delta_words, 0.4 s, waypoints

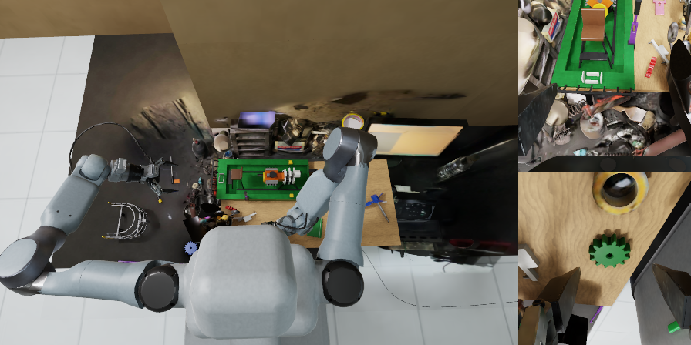R -6 1254 83, -48 87 -15, 31 0 -95, 63. L -332 1058 301, 81 59 5, 6 0 -100, 101. Camera 1460, -1 96 29, 100 1 0

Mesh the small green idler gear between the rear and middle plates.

R left 26 down 44 near 1 cw 1 close 1 L right 0 tipaway 0
